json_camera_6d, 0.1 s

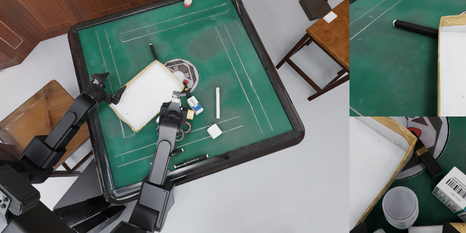R 8 -44 867, 16 -50 85, 98 20 -7, 52. L -250 -149 898, 55 -64 54, 79 61 -6, 92. Camera 926, -1 -26 -97
{"right": {"position": [0.008, -0.044, 0.867], "rotation": [0.135, -0.846, -0.515, 0.978, 0.197, -0.067], "gripper": 0.052}, "left": {"position": [-0.250, -0.149, 0.898], "rotation": [0.290, -0.458, -0.840, 0.786, 0.615, -0.064], "gripper": 0.092}}

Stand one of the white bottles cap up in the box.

{"right": {"position": [0.009, -0.055, 0.888], "rotation": [0.134, -0.851, -0.508, 0.979, 0.193, -0.065], "gripper": 0.051}, "left": {"position": [-0.250, -0.141, 0.893], "rotation": [0.411, -0.352, -0.841, 0.728, 0.682, 0.071], "gripper": 0.083}}
